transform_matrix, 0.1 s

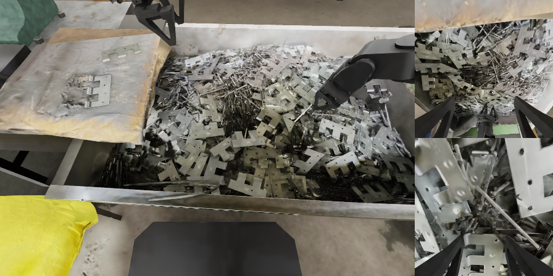R 598 -323 76, 18 4 -98, -72 69 -10, 51. L 619 92 283, -1 -26 -97, 99 -15 3, 75. Base. Camera 219 23 503, 51 0 -86, 0 -100 0
right matrix: -0.672 -0.719 0.179 0.598 -0.725 0.688 0.040 -0.323 -0.152 -0.102 -0.983 0.076; gripper: 0.051
left matrix: 0.149 0.989 -0.006 0.619 0.955 -0.145 -0.258 0.092 -0.256 0.033 -0.966 0.283; gripper: 0.075
base: 0.000 0.000 0.000

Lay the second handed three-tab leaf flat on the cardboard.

right matrix: -0.676 -0.717 0.171 0.597 -0.724 0.689 0.030 -0.325 -0.139 -0.103 -0.985 0.076; gripper: 0.037
left matrix: 0.147 0.989 -0.006 0.619 0.956 -0.143 -0.257 0.092 -0.255 0.032 -0.966 0.283; gripper: 0.076
